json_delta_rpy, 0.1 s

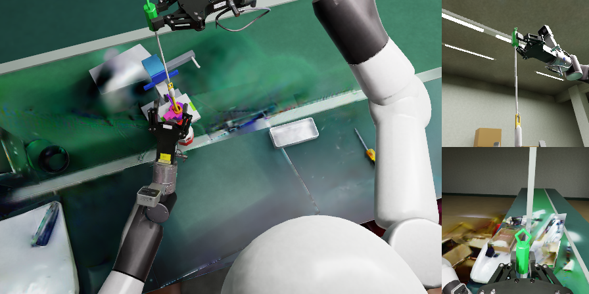R 521 -58 606, 13 99 -1, 99 -13 0, 17. L 499 -27 340, 56 -50 66, -67 -74 1, 57. Camera 153 50 1059, 28 -17 -95, -52 -86 0

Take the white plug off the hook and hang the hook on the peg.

{"right": {"grip": 0.00}, "left": {"position": {"x": 3.4, "y": -2.5, "z": 1.4}, "rotation": {"roll": 0.3, "pitch": 0.0, "yaw": 0.1}, "grip": 0.39}}
